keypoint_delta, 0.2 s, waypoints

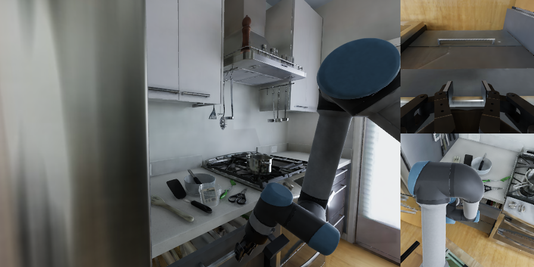R 157 468 543, -23 92 33, -82 0 -57, 43. Camera 379, 0 7 100, 100 0 0

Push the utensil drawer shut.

R486499523503500502496500497
